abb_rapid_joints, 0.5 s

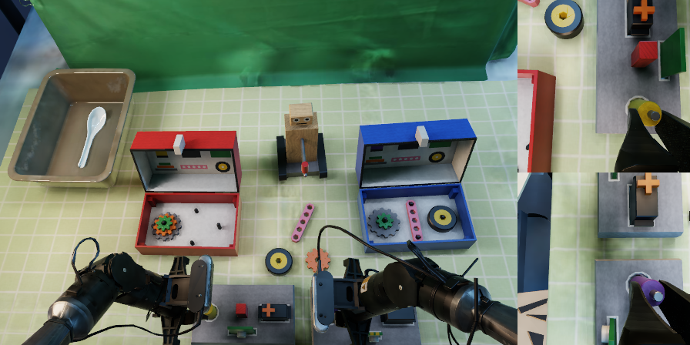R joints 44 87 -40 33 34 -74, 166 -49 54, -1 42 -91, 100 2 0, 23. L joints -8 73 -28 -34 50 104, 163 183 58, 1 -42 -91, -100 0 -1, 23. Camera -2 5 851, 49 10 -87, 5 -100 -8
T_ROB_R: MoveAbsJ [43.8,87.1,-40.3,33.2,34.1,-74.0], vmax, fine, tool0;
T_ROB_R: g_MoveTo 23.4;
T_ROB_L: MoveAbsJ [-8.2,72.8,-27.7,-34.1,49.7,104.5], vmax, fine, tool0;
T_ROB_L: g_MoveTo 23.3;

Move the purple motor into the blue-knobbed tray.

T_ROB_R: MoveAbsJ [43.9,88.6,-39.0,35.8,31.4,-77.3], vmax, fine, tool0;
T_ROB_R: g_MoveTo 0.0;
T_ROB_L: MoveAbsJ [-8.1,72.7,-27.7,-34.1,49.7,104.5], vmax, fine, tool0;
T_ROB_L: g_MoveTo 0.0;
